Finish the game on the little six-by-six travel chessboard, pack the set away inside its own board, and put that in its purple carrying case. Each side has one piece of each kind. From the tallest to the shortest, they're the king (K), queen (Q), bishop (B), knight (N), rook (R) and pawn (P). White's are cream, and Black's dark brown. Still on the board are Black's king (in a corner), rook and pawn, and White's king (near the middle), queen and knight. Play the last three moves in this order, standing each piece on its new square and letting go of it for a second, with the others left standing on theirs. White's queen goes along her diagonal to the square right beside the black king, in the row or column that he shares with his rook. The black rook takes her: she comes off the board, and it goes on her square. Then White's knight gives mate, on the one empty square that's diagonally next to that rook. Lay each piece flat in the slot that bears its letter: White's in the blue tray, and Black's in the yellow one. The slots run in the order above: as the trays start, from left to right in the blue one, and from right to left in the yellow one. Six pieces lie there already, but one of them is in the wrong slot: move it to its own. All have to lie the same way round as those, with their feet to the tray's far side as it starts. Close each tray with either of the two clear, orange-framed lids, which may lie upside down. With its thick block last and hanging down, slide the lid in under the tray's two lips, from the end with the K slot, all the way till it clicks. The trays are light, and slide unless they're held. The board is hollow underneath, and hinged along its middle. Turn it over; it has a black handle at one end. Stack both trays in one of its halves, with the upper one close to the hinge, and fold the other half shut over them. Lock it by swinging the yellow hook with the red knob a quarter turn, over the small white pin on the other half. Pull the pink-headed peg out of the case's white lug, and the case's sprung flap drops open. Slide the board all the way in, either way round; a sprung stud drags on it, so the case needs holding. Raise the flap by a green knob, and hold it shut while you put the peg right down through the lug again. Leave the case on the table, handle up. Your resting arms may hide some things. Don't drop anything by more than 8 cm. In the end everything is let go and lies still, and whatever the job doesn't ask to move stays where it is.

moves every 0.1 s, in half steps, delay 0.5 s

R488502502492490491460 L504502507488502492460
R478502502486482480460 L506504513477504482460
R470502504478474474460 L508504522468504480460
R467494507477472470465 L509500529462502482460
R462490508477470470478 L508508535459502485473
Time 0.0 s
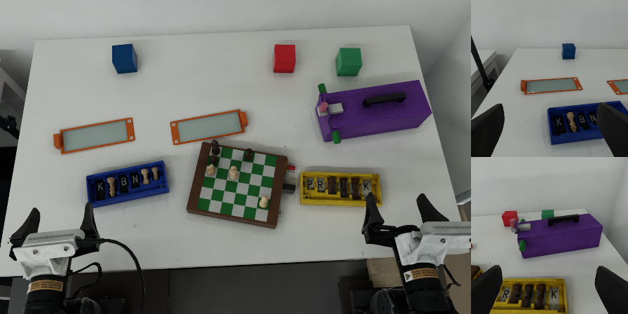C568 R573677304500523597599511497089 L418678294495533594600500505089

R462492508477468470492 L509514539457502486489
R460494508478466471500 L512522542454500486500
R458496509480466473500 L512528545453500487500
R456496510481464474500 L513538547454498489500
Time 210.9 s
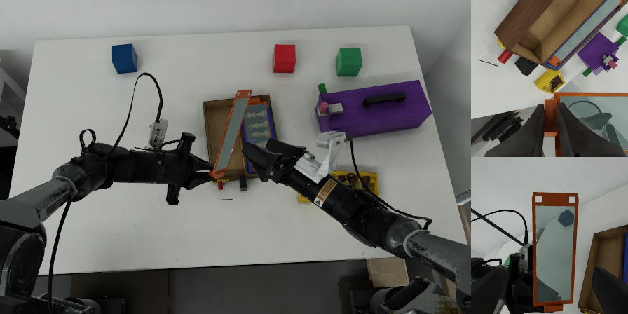C568 R507669326428516567552577538083 L488689314587547514523436573012

L503496495
hold
hold
hold
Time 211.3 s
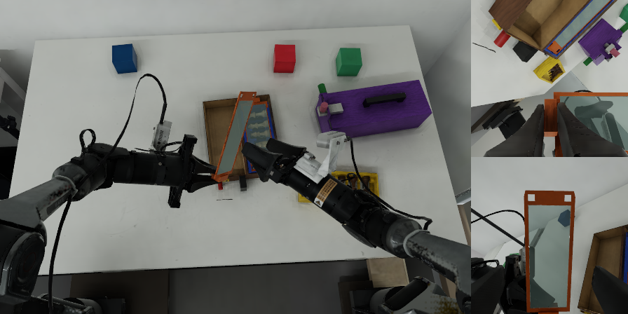C568 R507669326428516567552577538083 L490686312590543509522436574012

R486500512502500499500
R474498525504500499500
R474498522
R471496524
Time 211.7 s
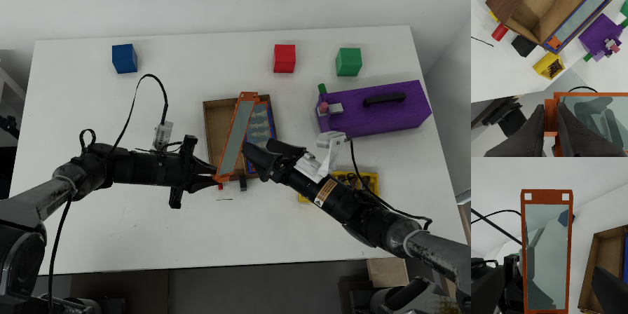C568 R507669326428516567552577538083 L490686311591541508522436574012

R470496523
R470494523
R477494516
R480494514
R482494513
R480494514
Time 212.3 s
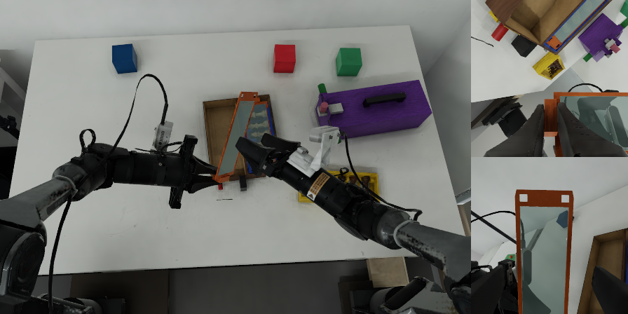C568 R504670329428516567553576538083 L490686311591541508522436574012

R480494514
R480494514
R479492512
R485492507
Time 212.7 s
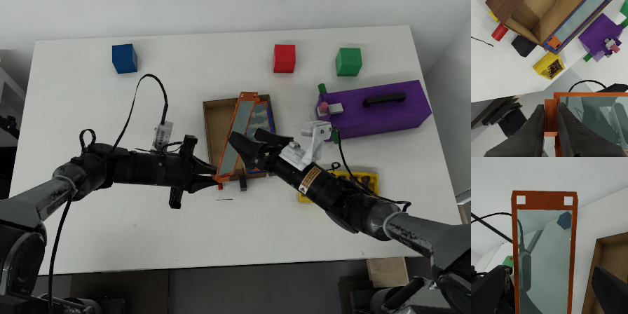C568 R501670332428516568553576538083 L490686311591541508522436574012

R490492503
R491492502
R491492502
R494490502
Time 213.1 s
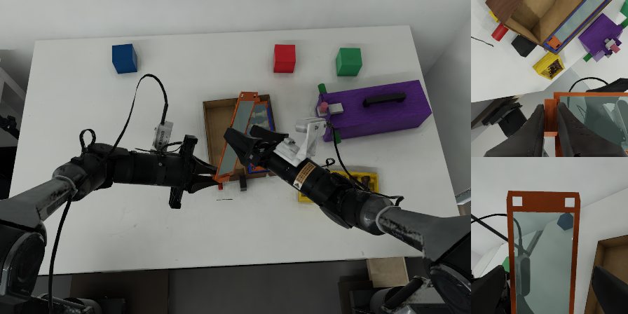C568 R499670334428516568553576538083 L490686311591541508522436574012

R493488501
R496490501
R496494501
R498496501
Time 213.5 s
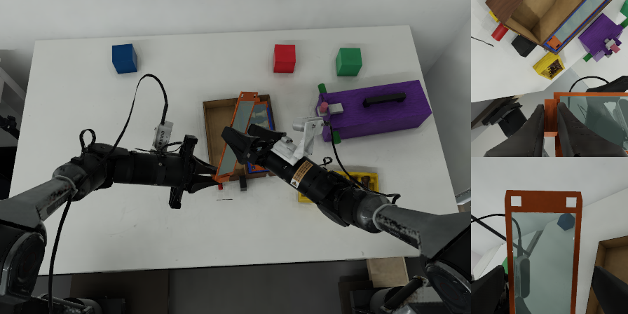C568 R498671334428516568553576538083 L490686311591541508522436574012

hold
hold
hold
R500500500500500500460
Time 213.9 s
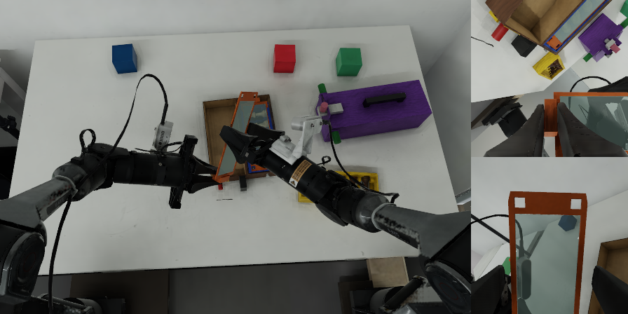C568 R497670335428515567553576539083 L490686311591541508522436574012

R500498500500500500460
R500498500500500500460
R500500500500500500460
R500500500500500500460
R500500500500500500460
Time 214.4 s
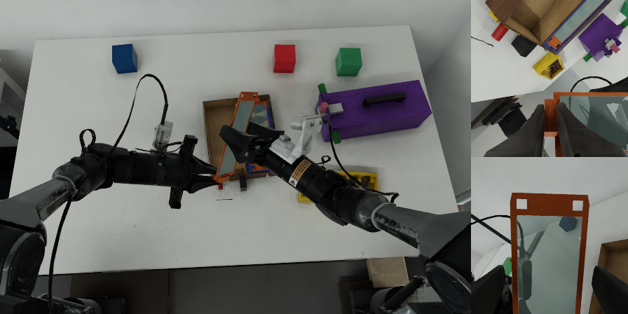C568 R497670335428515567553575539076 L490686311591541508522436574012

hold
hold
hold
hold
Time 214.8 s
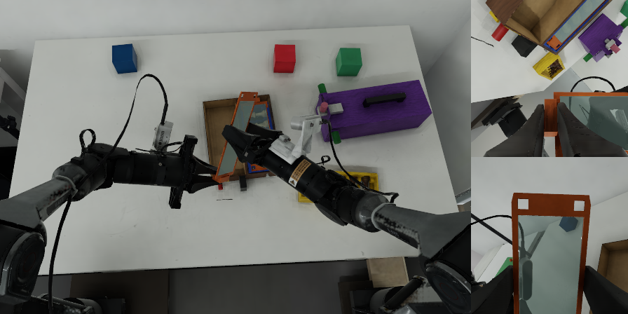C568 R497670335428515567552575539063 L490686311591541508522436574012

L500500500500500500516
L500500500500500500516
L500500500500500500513
hold
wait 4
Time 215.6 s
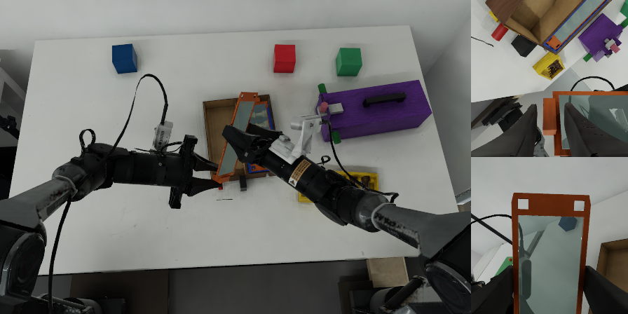C568 R497670335428516567553575539063 L490686311591541509522436574025

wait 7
R503500497508500488490 L473486499
R506502498517500473490 L448472497
R506504498515500474490 L452474496
R512506495516500469490 L471484493504508502500
R519506495516502466490 L489492493511514507500
R526510491519502458490 L512498498520524509500
R534516487520500455490 L527502504529530510500
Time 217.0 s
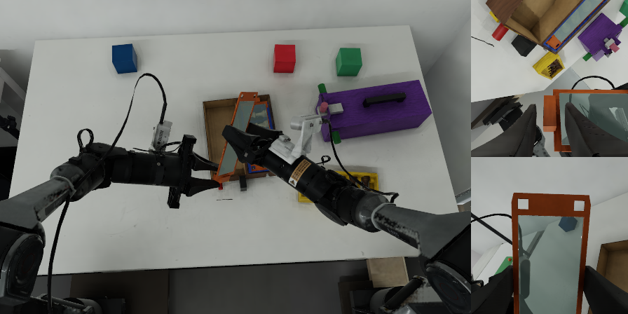C568 R497670335428516568555573541063 L489684311591541509522436573026

R543524485517500452490 L539508506535532510540
R549530480514500452490 L544516505535532510540
R555534478513500450490 L543520511536532512540
R562536477512500449490 L543520514536530512524
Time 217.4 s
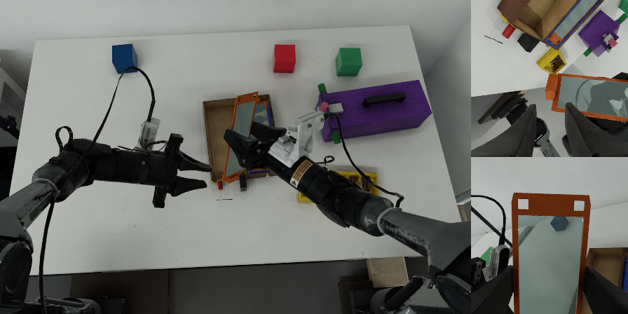C568 R499670334431520569565558549063 L484682310590543505527434570026

R569540476509500448490 L543520517537530511511
R576542476509500448490 L543520517539530509500
R582546473506500448490 L544520518539528509500
R587550470505500446490 L544520518540528508500
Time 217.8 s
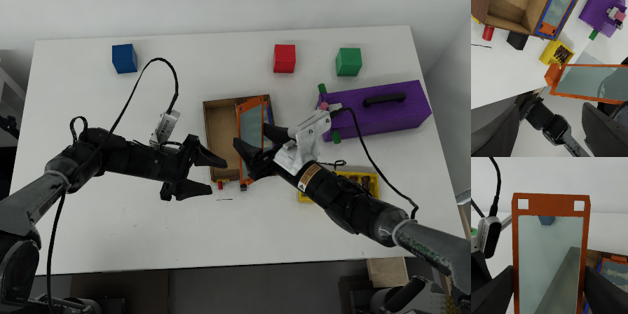C568 R504671332435528571576535556063 L490681309589546495542424551065

R590552467501500448490 L544518518540528508500
R591556466499500449490 L542518519540526508500
R569548474496502461490 L531514521531518506500
R569550474496500461490 L531512521532516504500
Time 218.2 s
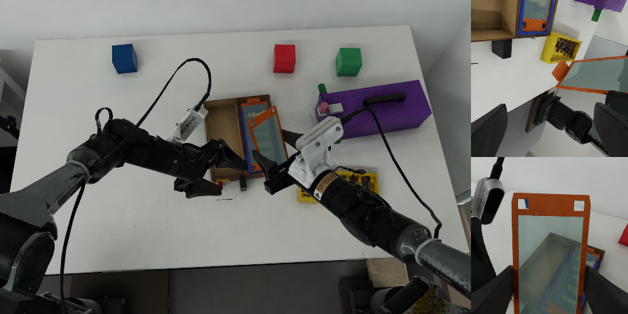C568 R514674328442537573580509559063 L496684310585551487553419526082

R575552471497502459490 L532510523534516503500
R571552472493502464490 L532510523531514503500
R575556469490502459490 L532508523531516503500
R581556466485502457490 L533510524534516503500
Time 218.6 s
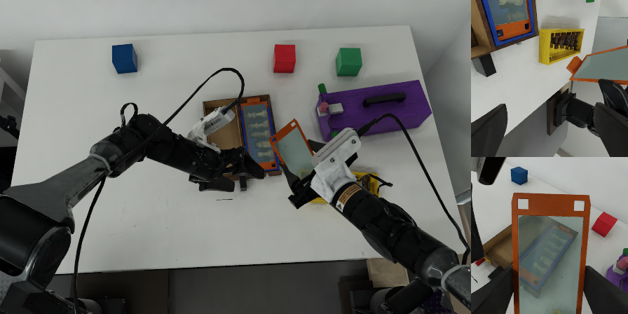C568 R527678323452546575579487559063 L503686310581556481557418501082

R581556466484504459490 L532508526534516503500
R586560465483504457490 L533506524535516502500
R590562461481506459490 L535506526535516502500
R585562461481506464490 L535504526534514500500
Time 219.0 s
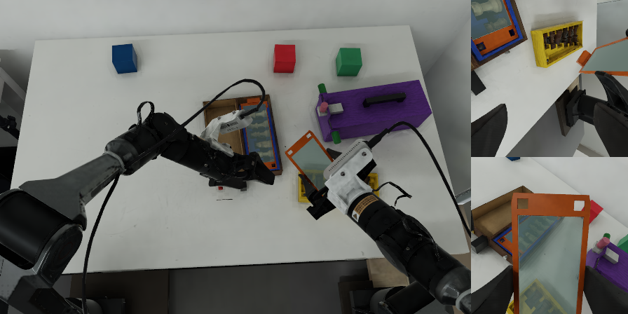C568 R537681320460551576576472559063 L508688310578559479557419484082

R585564458475506464490 L536504527536514499500
R586564457471508465490 L537504529538516499500
R576562457469508469490 L536502530538514499500
R575564453463508471490 L540502529540516498500
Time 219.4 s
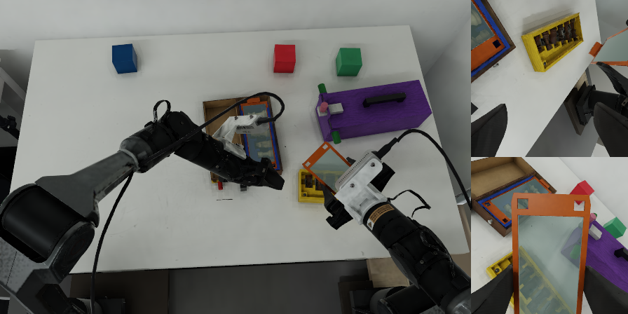C568 R549685316472558577570457558063 L513689311574563476554423467082

R577564449457510473490 L543500529543518498500
R561558452459508479490 L536498530537514498500
R557556453453506484490 L540498532540514498500
R561556452446508488490 L547498534544518497500
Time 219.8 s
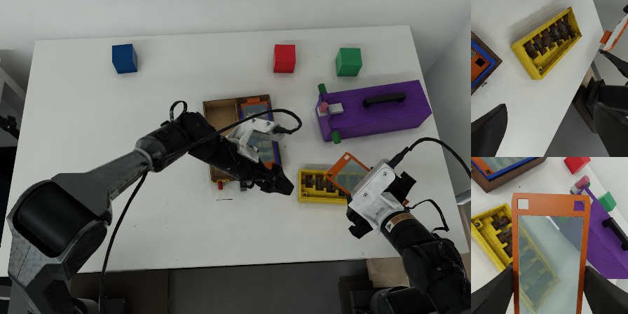C568 R562689312487565575564448557063 L518691311571566475549428450082

R564558449437506493490 L554498533550522495500
R560560444432504499490 L557496534552524493500
R549558443431498511490 L558494535552524493500
R541554443432494518490 L559492537553522492500
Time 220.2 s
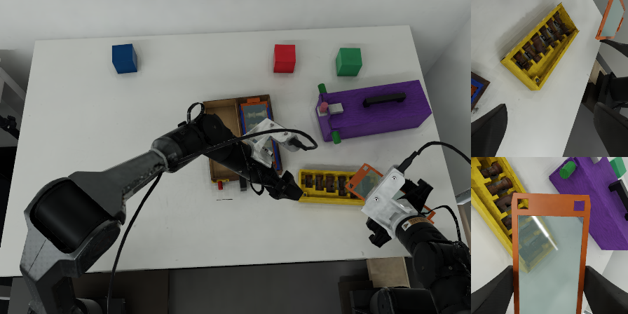C568 R574694308501574568559445559063 L523693311568569475541436435082

R524550444436484527490 L560490538555522491500
R511546444440480534490 L562488537555522491500
R495540447447474539490 L559484539555520491500
R481534449454474541490 L553480539549516490500
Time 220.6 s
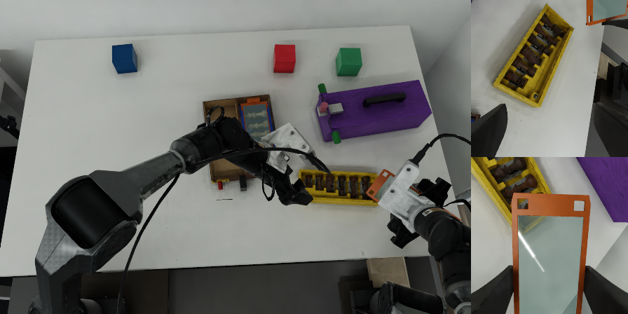C568 R585697305509584553557452566063 L529695312565572476529447420082

R469528450461476540490 L547476541545512488500
R460524452467484535490 L536472540535504489500
R456520453473492530490 L532470538532500489500
R453520453475498529490 L530466540531498490500
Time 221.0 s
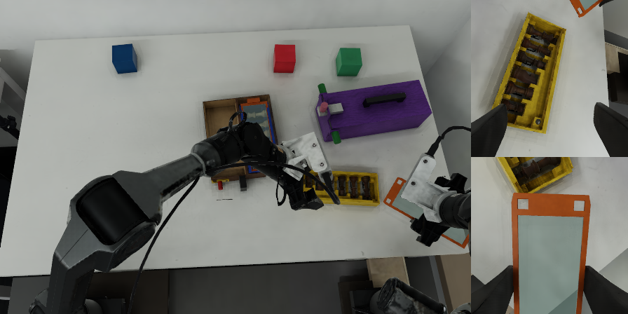C568 R596702301503596529554474580063 L539699312562576479510466407082

R453518453475500526490 L533466540532500489500
R453518453475500526490 L535466541532500489500
R453518453475500526490 L535464541534500487500
R457514458478500524490 L533462540532500489500
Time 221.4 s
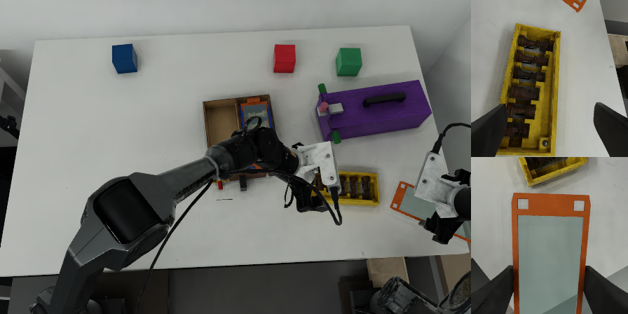C568 R598704301494598520546485588063 L544701312560577481497478403082

R465510464483500520490 L528460539528496487500
R471506472487500516490 L523458540524492488500
R476504478491500510490 L519458541521490488500
R484502484494498508490 L519458541518490487500
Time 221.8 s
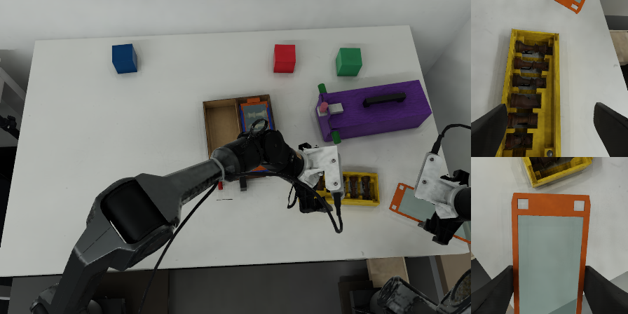C568 R598704300493598519545486588063 L546702312560578482492483402082

R491502492 L519456539520490486500
R496500495 L518456540521490488500
L517460536517490489500
L513464528512490490500
